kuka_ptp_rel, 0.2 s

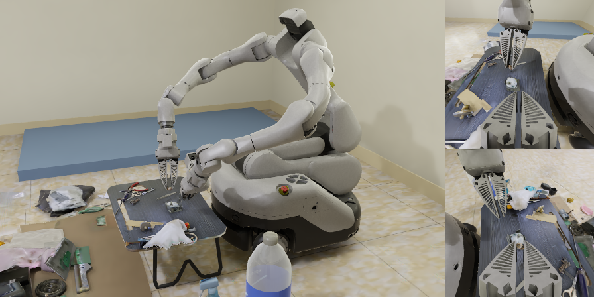R joints 13 -38 -83 -85 38 -40 37, 552 4 95, 12 50 -86, 97 -24 0, 18. L joints 6 52 63 -74 -25 3 -62, 513 120 91, 4 -68 -73, -100 -6 0, 10. Base. Camera 959 1651 872, -34 -88 -34, -93 36 0

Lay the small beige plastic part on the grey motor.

R: PTP_REL {A1 0.00, A2 1.41, A3 -0.83, A4 2.27, A5 -0.99, A6 1.75, A7 1.02}
R: GRIP(13.2)
L: GRIP(9.4)
